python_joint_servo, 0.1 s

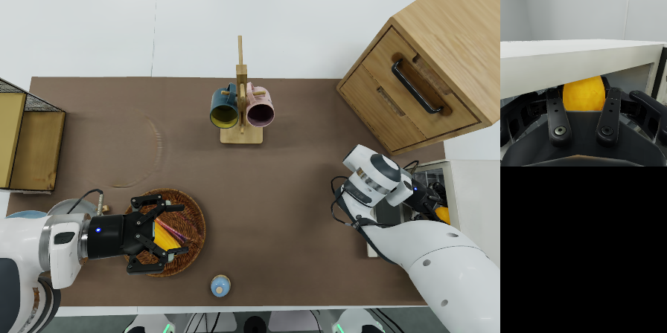R joints 22 35 -20 -108 -50 69 142, 428 -578 143, -59 -80 3, -80 59 0, 49. L joints -21 -23 12 -138 -66 111 84, 431 145 303, 5 -90 -42, -89 -23 39, 87. Camera 486 14 758, 16 -1 -99, -1 -100 1
right.servo_j([0.390, 0.614, -0.349, -1.884, -0.872, 1.209, 2.482])
right.gripper.move(0.049)
left.servo_j([-0.372, -0.393, 0.204, -2.414, -1.146, 1.944, 1.458])
left.gripper.move(0.087)

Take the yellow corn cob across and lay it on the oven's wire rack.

right.servo_j([0.335, 0.658, -0.368, -1.827, -0.852, 1.238, 2.460])
right.gripper.move(0.008)
left.servo_j([-0.372, -0.393, 0.204, -2.414, -1.146, 1.944, 1.459])
